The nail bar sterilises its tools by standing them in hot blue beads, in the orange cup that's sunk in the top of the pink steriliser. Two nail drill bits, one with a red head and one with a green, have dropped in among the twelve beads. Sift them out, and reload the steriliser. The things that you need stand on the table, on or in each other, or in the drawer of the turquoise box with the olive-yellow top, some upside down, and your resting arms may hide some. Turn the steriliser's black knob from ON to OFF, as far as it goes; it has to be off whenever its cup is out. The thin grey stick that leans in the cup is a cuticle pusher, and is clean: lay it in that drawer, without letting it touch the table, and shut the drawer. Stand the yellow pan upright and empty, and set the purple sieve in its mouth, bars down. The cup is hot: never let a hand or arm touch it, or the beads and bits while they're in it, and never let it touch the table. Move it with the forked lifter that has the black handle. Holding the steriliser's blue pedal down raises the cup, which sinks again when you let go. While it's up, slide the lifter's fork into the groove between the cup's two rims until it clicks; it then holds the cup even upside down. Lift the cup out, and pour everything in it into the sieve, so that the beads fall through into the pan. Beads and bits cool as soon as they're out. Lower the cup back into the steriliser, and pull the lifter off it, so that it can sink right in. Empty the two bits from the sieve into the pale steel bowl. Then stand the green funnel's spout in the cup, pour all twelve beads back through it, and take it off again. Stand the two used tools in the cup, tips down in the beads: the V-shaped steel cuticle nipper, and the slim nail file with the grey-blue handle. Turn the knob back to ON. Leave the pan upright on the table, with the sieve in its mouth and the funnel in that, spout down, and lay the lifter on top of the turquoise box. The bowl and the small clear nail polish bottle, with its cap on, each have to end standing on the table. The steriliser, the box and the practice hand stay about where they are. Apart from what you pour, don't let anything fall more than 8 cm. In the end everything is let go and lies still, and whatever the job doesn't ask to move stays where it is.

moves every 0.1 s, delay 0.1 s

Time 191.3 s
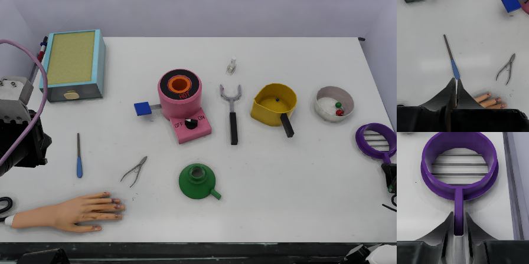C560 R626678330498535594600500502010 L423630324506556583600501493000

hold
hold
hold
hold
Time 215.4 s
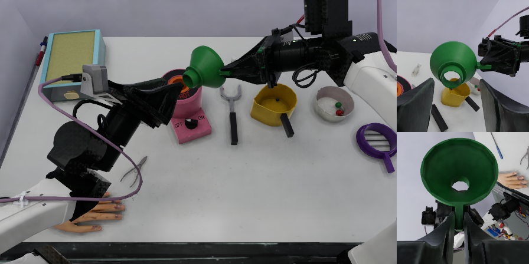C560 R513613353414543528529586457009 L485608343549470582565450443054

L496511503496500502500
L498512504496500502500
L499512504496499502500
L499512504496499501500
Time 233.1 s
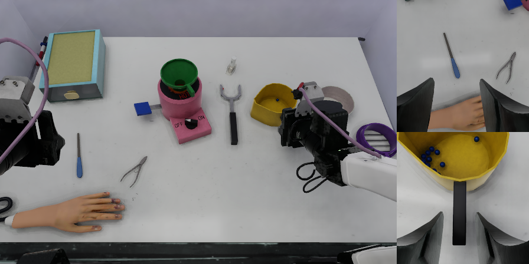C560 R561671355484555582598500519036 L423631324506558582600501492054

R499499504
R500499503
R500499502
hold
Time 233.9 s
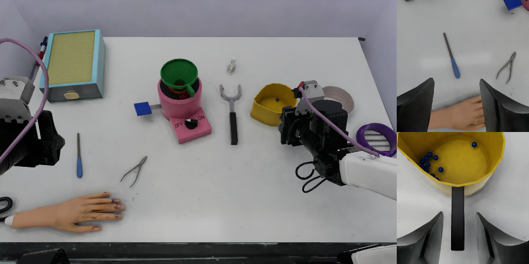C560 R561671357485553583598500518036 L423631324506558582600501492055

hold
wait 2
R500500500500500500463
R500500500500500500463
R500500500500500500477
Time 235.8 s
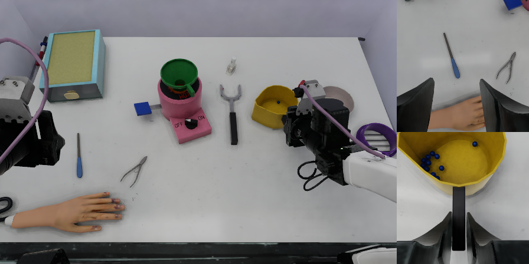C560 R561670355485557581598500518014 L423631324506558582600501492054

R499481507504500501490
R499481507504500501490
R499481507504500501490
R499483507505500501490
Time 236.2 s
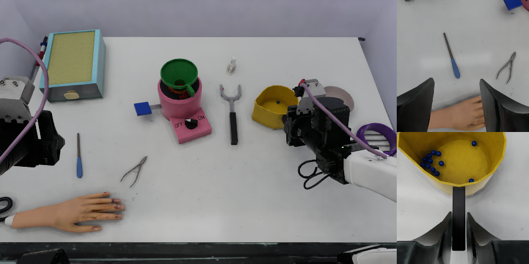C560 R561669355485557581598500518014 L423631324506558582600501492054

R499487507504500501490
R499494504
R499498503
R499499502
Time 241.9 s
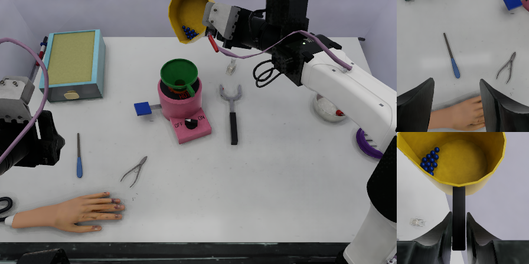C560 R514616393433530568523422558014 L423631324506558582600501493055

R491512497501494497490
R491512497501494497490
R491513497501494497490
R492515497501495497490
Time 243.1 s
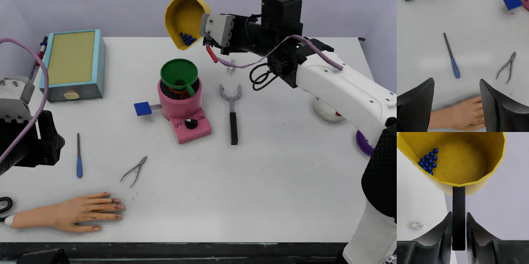C560 R512620394431531565516419556014 L423631324506558582600501493055

R498504497
R499504498
R501503499
R501502499
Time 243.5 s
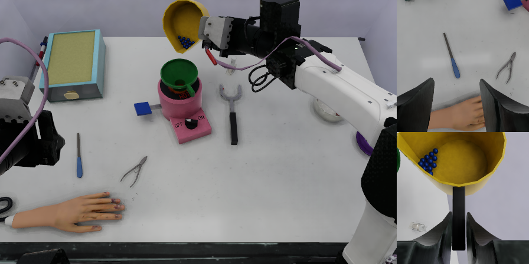C560 R511621393430532564515419557014 L423631324506558582600501493055

R501502499
R501502499
hold
R501502499
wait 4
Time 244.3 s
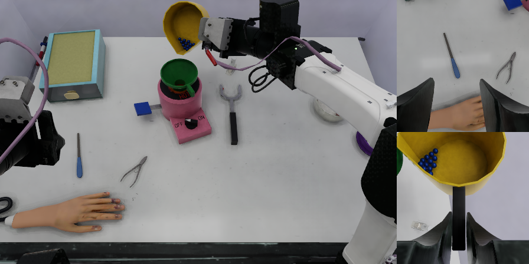C560 R511622393430532563515420558014 L423631324506558582600501493055

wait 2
R500490502509501499490
R500482504518501499490
R499481501525501497490
R499473497531502497490
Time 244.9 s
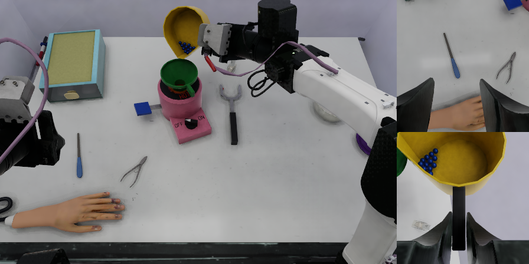C560 R511624393430533563513419557014 L423631324506558582600501493055

R499466494533502498490
R499466490532502498490
R499469491529502498490
R501473492527503498490
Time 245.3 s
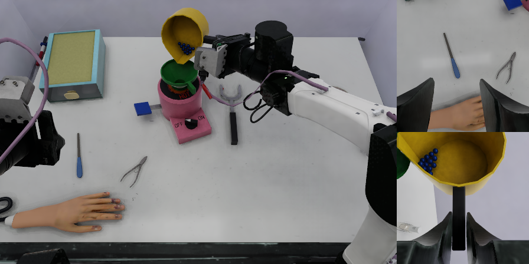C560 R510626390430522569507407537014 L423631324506558582600501493055

R501476493525503498490
R502478492523503498490
R501478493520502499490
R502478493519502499490
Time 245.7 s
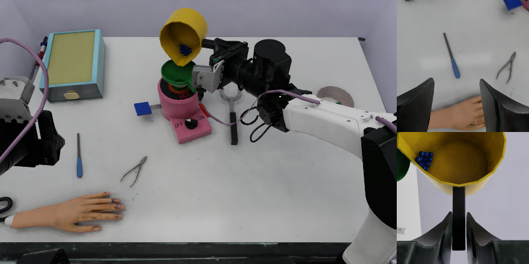C560 R509627387431512571503402520014 L423631324506558582600501493055

R502478494518502500490
R502479494517503500490
R502480495517503500490
R503480496517504500490
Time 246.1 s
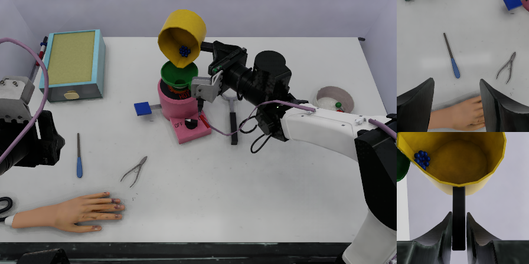C560 R508626384430506571500400509014 L423631324506558582600501493055

R503481497517504500490
R504482497518504500490
R504484498518504500490
R503487497517504500490
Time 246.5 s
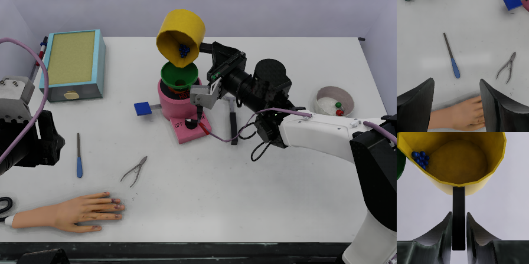C560 R508625382430500571498400497014 L423631324506558582600501493055

R503489497517504500490
R503488496517504500490
R503487496518504500490
R504486495519504500490
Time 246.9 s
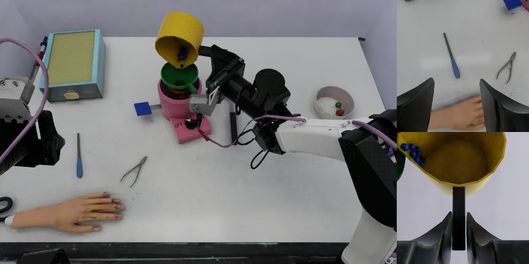C560 R507626380429494570495401486014 L423631324506558582600501493055

R504488496517504500490
R504491497515504501490
R503493497513504501490
R503495498511504501490
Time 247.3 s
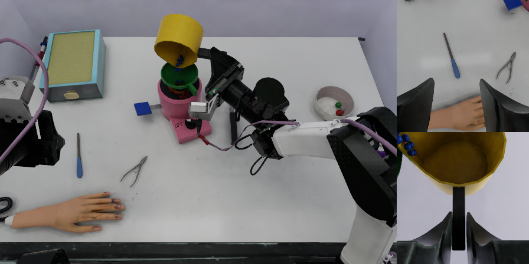C560 R507626379429488569492403475014 L423631324506558582600501493055

R504497498509504500490
R505496500507504501490
R505495501505504501490
R505496502504503502490
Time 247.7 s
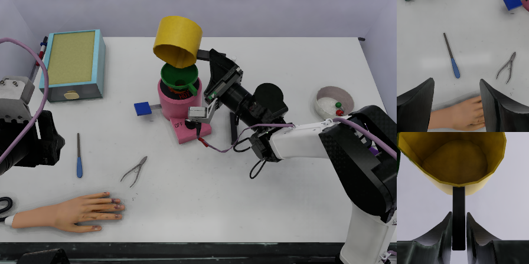C560 R506626377429485568491405469014 L423631324506558582600501493055

R505497502503503502490
R505497502503503502490
R505498502502503502490
R505499503501503501490
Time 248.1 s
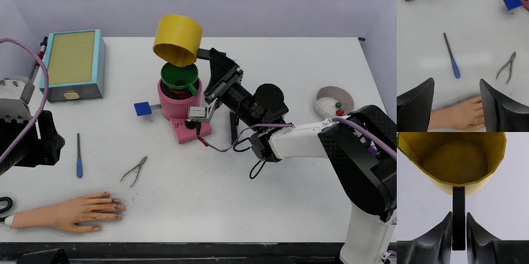C560 R506625377429482568492406467014 L423631324506558582600501493055

R504500502501503501490
R503499502
R502500501
hold
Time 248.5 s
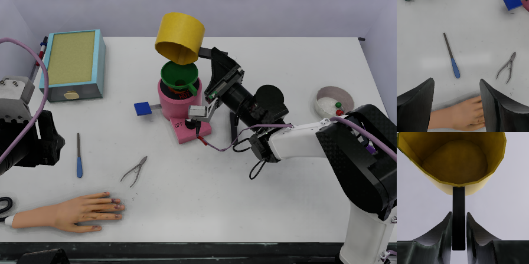C560 R507625378431481570492406466014 L423631324506558582600501493055

hold
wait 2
R500494501498500500490
R501488501497500501490
R511486500491502506490
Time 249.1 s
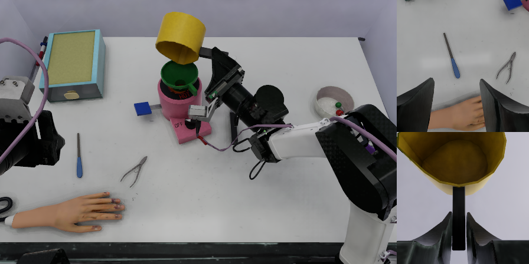C560 R507625378431481570491406466014 L423631324506558582600501493055

R522484497486504512490
R534483493482506517490
R542485491480507519490
R546492491477508520490
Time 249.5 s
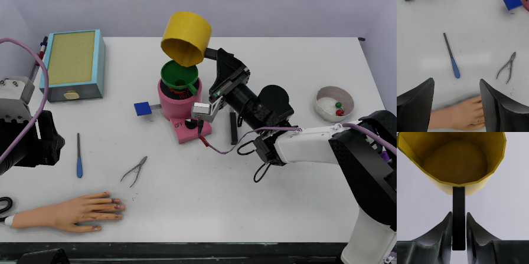C560 R512624376435484574498403477014 L423631324506558582600501493055

R549499493475509520490
R550503493474509520490
R548505492474509520490
R547507491474508520490
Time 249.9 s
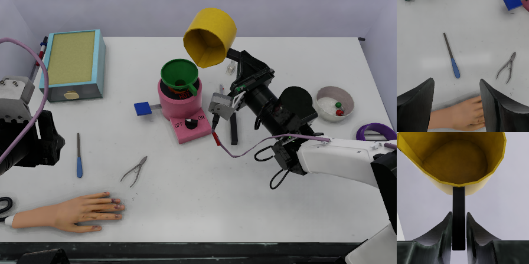C560 R525622373444489582514401496014 L423631324506558582600501493055

R546508490474508520490
R545510488474508519490
R544511487473508519490
R544511486474508520490
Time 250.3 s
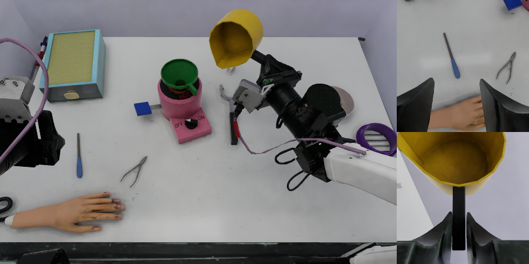C560 R539622370452497588532406514014 L423631324506558582600501493055

R544511486474508520490
R541513486475507521490
R537515486475507521490
R529518487476506522490
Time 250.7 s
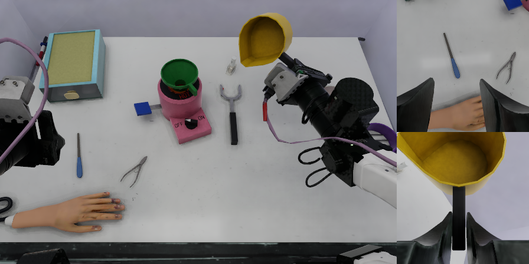C560 R553622367463506593550417525014 L423631324506558582600501493055

R524518488477505522490
R518518491478505523490
R514517493480506523490
R507519495481506523490
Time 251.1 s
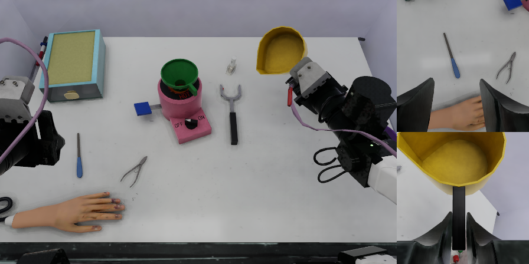C560 R563630364470520593566434536014 L423631324506558582600501493055

R502522497482506523490
R499529498481505523490
R498535500480506523490
R497538500479506523490
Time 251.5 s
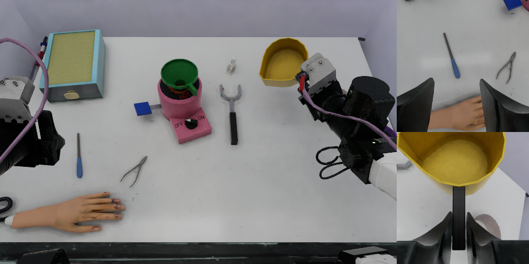C560 R565639363472530591580454539014 L423631324506558582600501493055

R496538499479506523490
R496538499480506523490
R496538500480506523490
R497535501482506521490
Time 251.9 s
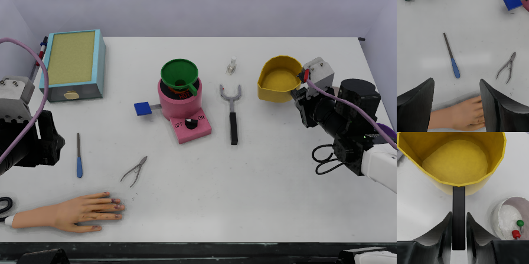C560 R565651363473541587588474540014 L423631324506558582600501493055

R498530501484505518490
R498520502488504514490
R497513503493502511490
R496508503496500509490
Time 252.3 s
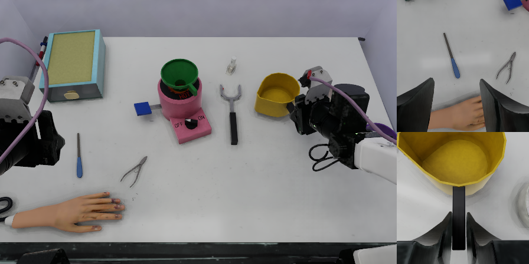C560 R565665362473553581593494535014 L423631324506558582600501493055

R496505504499500507490
R497503505500499506490
R497503504500499506490
R497505501499499506490
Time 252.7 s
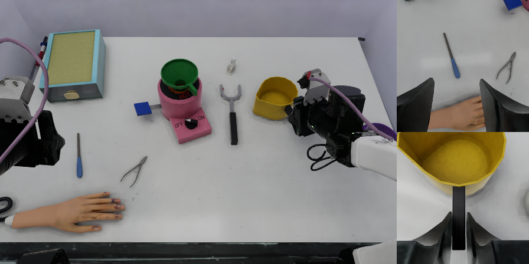C560 R565669362472555579594498534014 L423631324506558582600501493055

R498505500499499505490
R498505499499499505490
R498506499499499504490
R498505499499499504490
